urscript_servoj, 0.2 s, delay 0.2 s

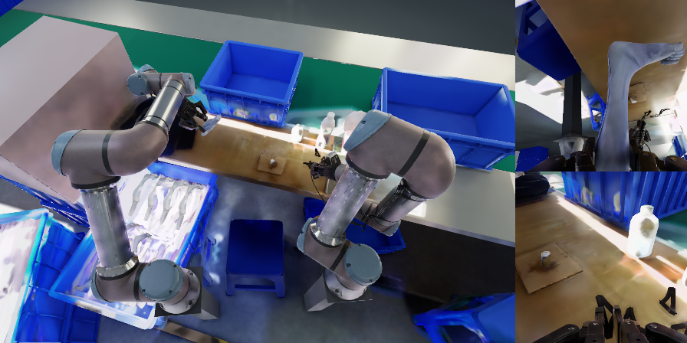R joints 51 -70 154 -194 -41 116, 475 -262 45, 64 45 -62, 57 -82 0, 12. L joints 85 -55 69 -70 -137 -220, 598 193 212, -45 -70 -56, 80 -59 10, 36. Camera -180 22 1066, 53 -3 -85, -7 -100 -1
servoj([0.8855, -1.2176, 2.6804, -3.3774, -0.7105, 2.0240]) # right
rq_move(219) # right
servoj([1.4879, -0.9578, 1.2074, -1.2291, -2.3894, -3.8330]) # left
rq_move(149) # left

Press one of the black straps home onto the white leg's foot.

servoj([0.8869, -1.2374, 2.6802, -3.3596, -0.7130, 2.0249]) # right
rq_move(229) # right
rq_move(197) # left
